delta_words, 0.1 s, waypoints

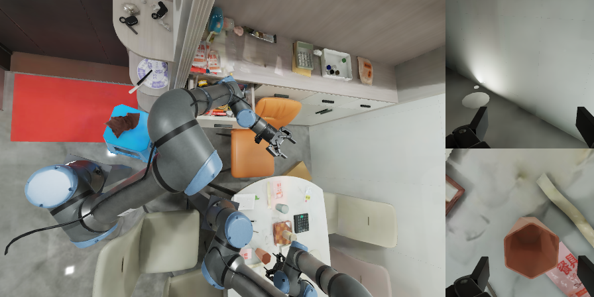R 648 965 -578, 0 100 0, -69 0 -72, 87. L 598 685 65, 77 -21 -61, 62 0 78, 88. Camera 1086, 34 94 9, 94 -34 0

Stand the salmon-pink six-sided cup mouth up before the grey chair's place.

R up 13 tipaway 0 open 1 L left 1 up 1 tipaway 0
